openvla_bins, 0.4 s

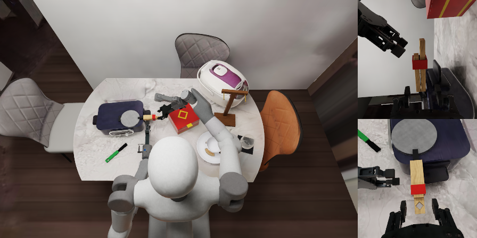R -122 -30 1208, -71 36 61, -3 -88 48, 45. L -195 46 1214, -4 -88 48, 0 48 88, 45. Camera 1202, -1 -47 -88

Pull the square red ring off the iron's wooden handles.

116 135 139 130 125 127 162 126 93 146 130 125 130 159
